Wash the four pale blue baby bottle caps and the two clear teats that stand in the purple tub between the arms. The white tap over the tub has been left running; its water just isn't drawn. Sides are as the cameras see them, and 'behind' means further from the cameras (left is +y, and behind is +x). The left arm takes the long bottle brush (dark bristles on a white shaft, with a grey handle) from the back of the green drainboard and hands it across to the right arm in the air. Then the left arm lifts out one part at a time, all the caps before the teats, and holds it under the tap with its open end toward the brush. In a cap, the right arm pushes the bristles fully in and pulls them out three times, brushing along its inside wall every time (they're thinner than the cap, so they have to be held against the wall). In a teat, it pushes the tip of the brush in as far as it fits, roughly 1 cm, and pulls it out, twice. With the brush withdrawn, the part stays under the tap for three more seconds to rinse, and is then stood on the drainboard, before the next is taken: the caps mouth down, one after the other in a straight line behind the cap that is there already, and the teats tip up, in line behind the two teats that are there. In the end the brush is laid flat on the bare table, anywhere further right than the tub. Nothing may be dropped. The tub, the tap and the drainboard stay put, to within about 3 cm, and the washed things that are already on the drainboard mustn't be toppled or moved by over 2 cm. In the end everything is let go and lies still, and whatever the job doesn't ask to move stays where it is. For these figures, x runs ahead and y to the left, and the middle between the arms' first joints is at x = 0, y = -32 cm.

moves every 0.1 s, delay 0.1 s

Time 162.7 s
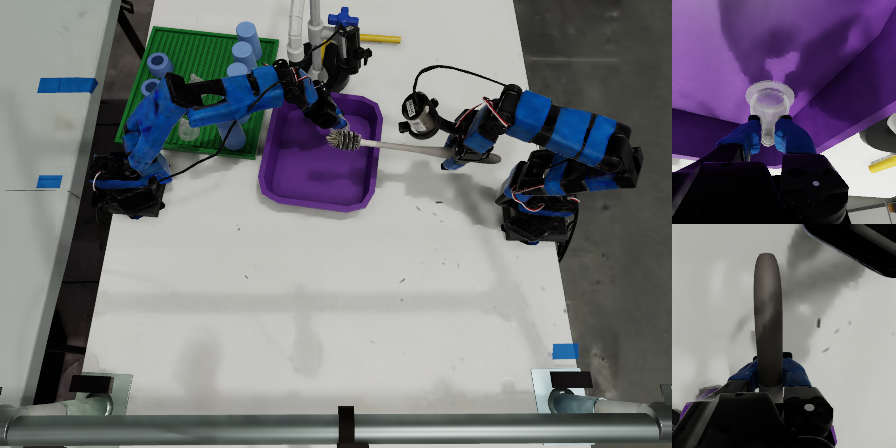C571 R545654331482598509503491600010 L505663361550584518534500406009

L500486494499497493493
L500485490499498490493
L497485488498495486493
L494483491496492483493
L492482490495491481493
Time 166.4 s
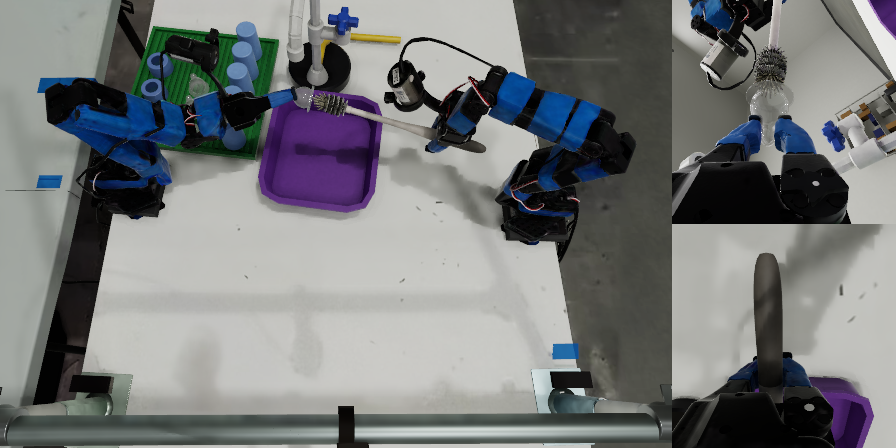C571 R538651339480597512518491598010 L486630350595487528509424436008

R491499500
R493499501500500501491
R494499501
R496499501
R498499501
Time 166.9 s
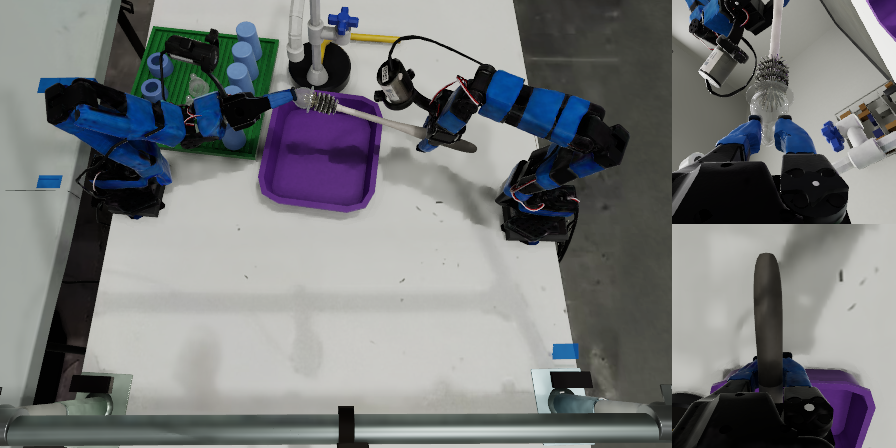C571 R535651339480597512518492598010 L486630350595488528509424436008

R498499501
hold
R510501499500500499491
R520502498500500497491
R526504498499501496491
R526504499
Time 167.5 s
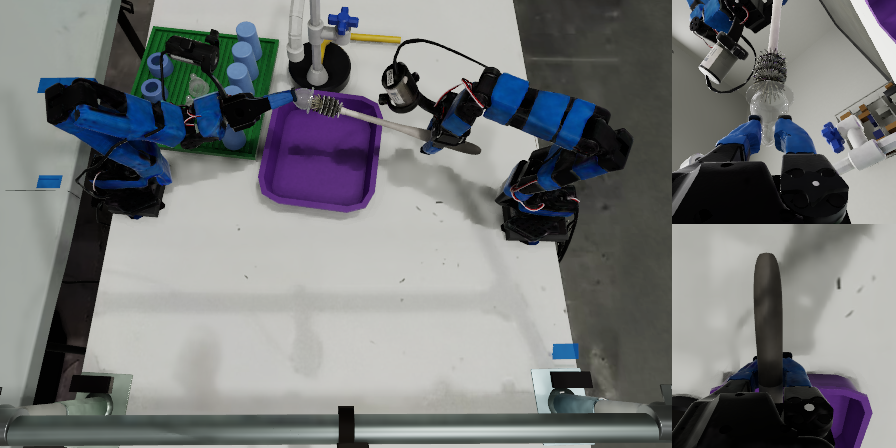C571 R538652338480597512517492598010 L486630350595488527509424436008

R523505499500502498491
R520504499
R508501501501501500491
R497499502501501502491
R494499502
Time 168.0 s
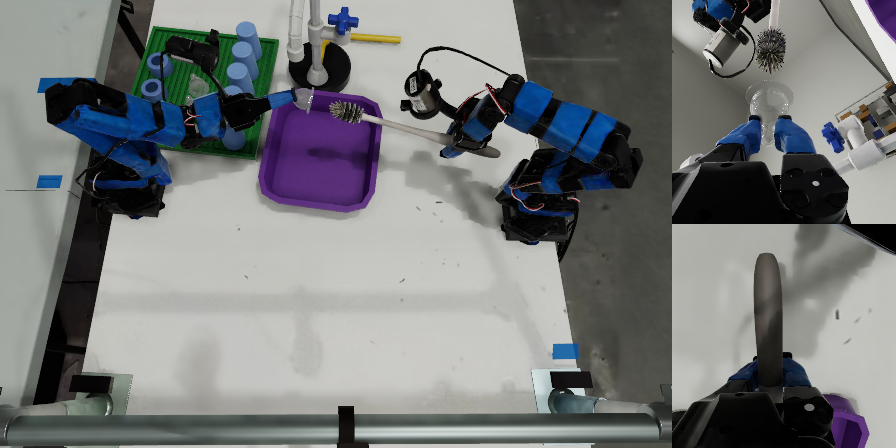C571 R545653337481597513517490598010 L486630350595488527509424436008

R492499502
R496500500
hold
hold
hold
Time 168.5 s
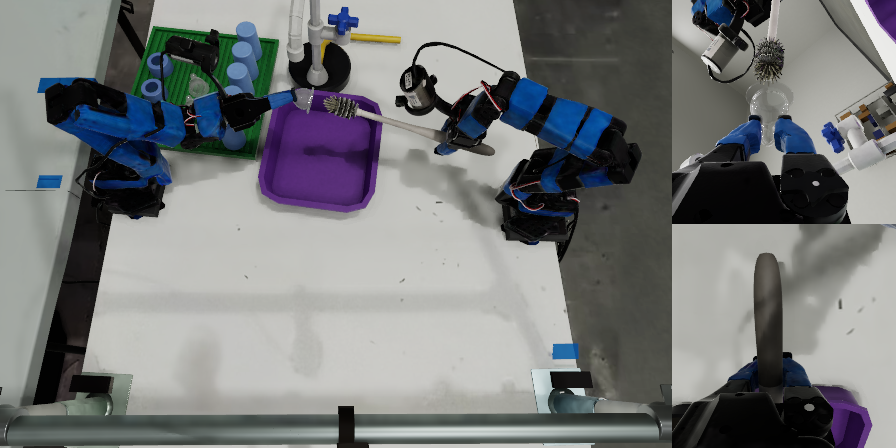C571 R543652338480597513518490598010 L486630350595488527509424436008

R499501499499500499491
R497502498498501498491
R493501499
R491500500
R490499501500499500491
R490499502
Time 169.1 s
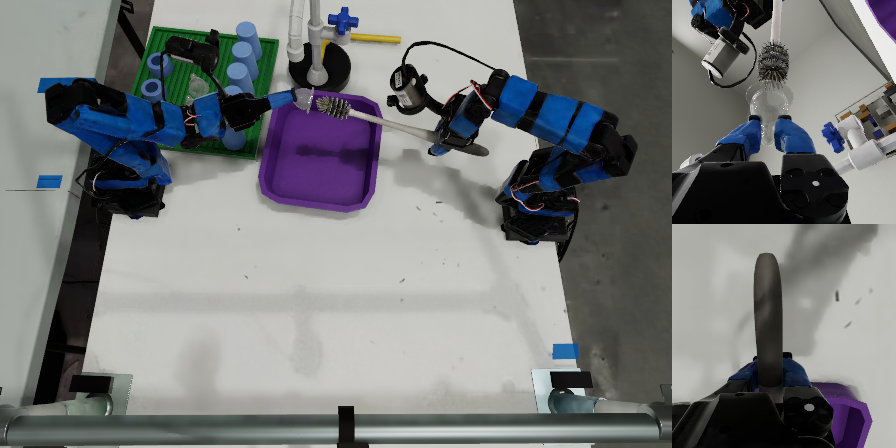C571 R540652338481598511518492598010 L486630350595488527509424436008

R490499502500500501491
R491500501
R493499501
R495500500
R497500500
